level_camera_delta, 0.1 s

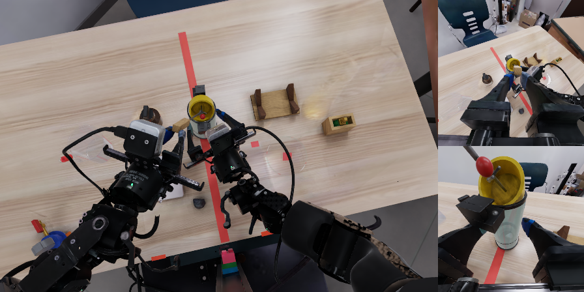R -30 701 214, -45 21 87, 89 0 46, 60. L -68 542 140, 37 48 80, 93 -10 -36, 12. Camera 779, 1 98 21, 100 -1 0

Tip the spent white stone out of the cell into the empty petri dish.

R500500500500500500460 L498498503501499500488
